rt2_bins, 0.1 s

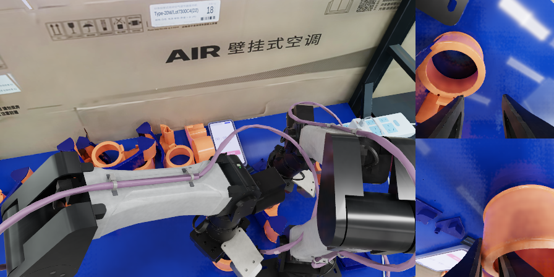R 225 -257 43, 24 18 -95, -84 53 -11, 13. L 71 -80 94, -5 9 -99, -54 83 10, 34. Camera -123 -21 733, 59 -13 -80, -21 -98 0

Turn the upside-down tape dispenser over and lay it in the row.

0 128 128 128 129 128 128 255 128 128 128 128 128 128 156
